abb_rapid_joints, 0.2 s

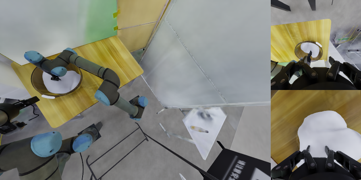R joints 122 -38 46 -103 -89 -28, 643 256 834, 5 5 -100, -87 49 -2, 61. L joints 72 -127 112 -103 -83 -14, 369 358 1146, 48 -2 -88, 3 100 -1, 86. Camera 85 22 1710, 7 -38 -92, -53 -80 29
T_ROB_R: MoveAbsJ [121.6,-37.9,46.4,-103.1,-89.4,-27.8], vmax, fine, tool0;
T_ROB_R: g_MoveTo 61.3;
T_ROB_L: MoveAbsJ [71.9,-127.4,111.9,-103.1,-83.2,-13.8], vmax, fine, tool0;
T_ROB_L: g_MoveTo 85.8;

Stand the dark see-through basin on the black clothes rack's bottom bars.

T_ROB_R: MoveAbsJ [121.6,-40.9,45.0,-99.7,-89.5,-27.8], vmax, fine, tool0;
T_ROB_R: g_MoveTo 61.6;
T_ROB_L: MoveAbsJ [69.5,-127.2,116.6,-107.1,-82.9,-1.7], vmax, fine, tool0;
T_ROB_L: g_MoveTo 49.6;
